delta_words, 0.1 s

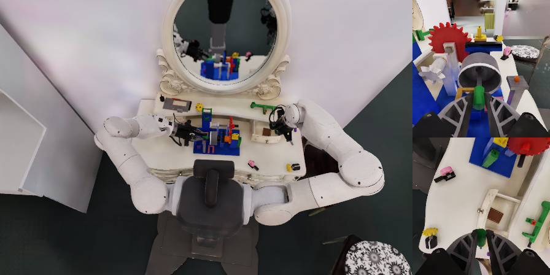R 351 1009 568, -9 98 20, -23 -21 95, 12. L -11 1144 609, 90 43 -6, -7 1 -100, 15. Camera 1242, 1 88 47, 100 -1 0

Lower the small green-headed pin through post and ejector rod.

R right 0 tipaway 0 close 12 L right 4 tipaway 0 close 15
